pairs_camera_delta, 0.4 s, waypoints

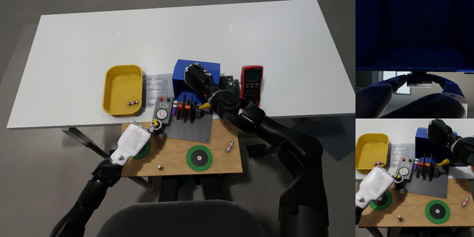R 77 -184 804, 19 -70 69, -98 -14 12, 36, tips -6 89 168, -6 147 178, -16 96 119, -34 97 119, -51 98 109. L -96 33 793, 32 -46 83, 55 -62 -56, 22, tips -14 96 169, -15 144 176, 1 103 121, 22 107 121, 38 109 117. Camera 853, -5 -40 -91

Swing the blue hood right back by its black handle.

R: position x=-3 y=-2 z=-4 rotation rx=+0.7 ry=-0.5 rz=-0.3 grip=-15 thumb thumb_x=+0 thumb_y=+0 thumb_z=+0 index index_x=+0 index_y=+0 index_z=+0 | L: position x=+12 y=+5 z=-11 rotation rx=+5.3 ry=-1.5 rz=+4.3 grip=+6 thumb thumb_x=+0 thumb_y=+1 thumb_z=+0 index index_x=+0 index_y=-1 index_z=+0
